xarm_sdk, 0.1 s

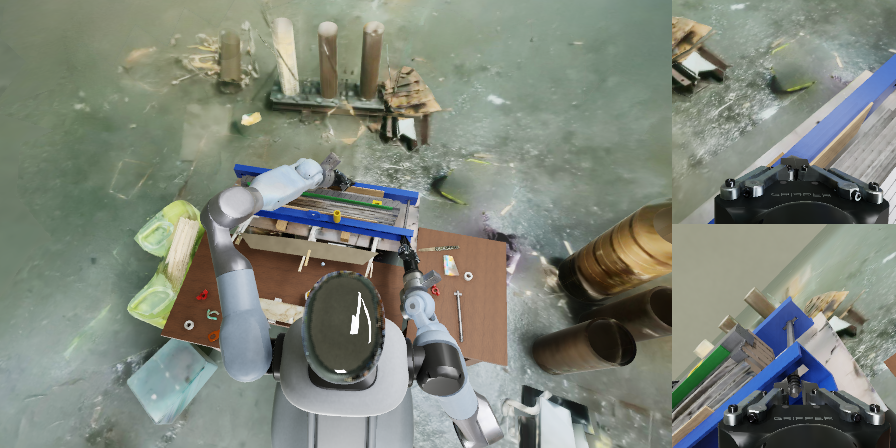R 484 -217 590, 96 8 -28, -14 -70 -70, 14. L 698 -24 625, 39 -53 -75, -81 -58 -1, 0. Camera -101 0 1794, 46 3 -88, 4 -100 -2
right.set_servo_cartesian([484.4, -217.3, 590.1, -111.5, -41.2, -70.7])
right.set_gripper_position(119)
left.set_servo_cartesian([697.5, -24.4, 625.4, -179.5, -41.3, -54.8])
left.set_gripper_position(0)

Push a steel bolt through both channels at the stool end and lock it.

right.set_servo_cartesian([488.9, -217.8, 590.0, -111.6, -41.0, -70.6])
right.set_gripper_position(0)
left.set_servo_cartesian([686.8, -22.3, 609.6, -180.5, -39.7, -54.5])
